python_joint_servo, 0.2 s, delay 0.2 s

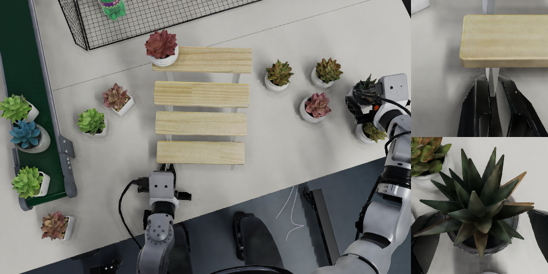R joints -40 -52 -8 44 19 39 38, 372 -375 49, 75 3 -66, 3 -100 -2, 78. L joints 7 12 -15 -32 -10 38 10, 280 97 10, 89 -15 -43, -17 -99 -1, 8. Camera 144 29 825, 23 -3 -97, -14 -99 0
right.servo_j([-0.707, -0.906, -0.137, 0.766, 0.327, 0.679, 0.664])
right.gripper.move(0.078)
left.servo_j([0.130, 0.202, -0.253, -0.566, -0.176, 0.658, 0.178])
left.gripper.move(0.008)

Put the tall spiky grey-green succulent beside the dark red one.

right.servo_j([-0.733, -0.886, -0.112, 0.821, 0.306, 0.631, 0.671])
right.gripper.move(0.019)
left.gripper.move(0.000)
